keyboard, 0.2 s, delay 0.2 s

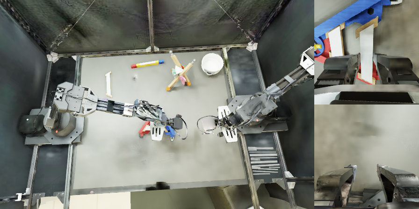R 265 896 204, -17 99 -3, -14 0 99, 33. L -19 979 233, -3 100 0, -3 0 -100, 19. Camera 1022, -1 94 34, 100 1 0

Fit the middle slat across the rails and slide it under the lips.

L> x19
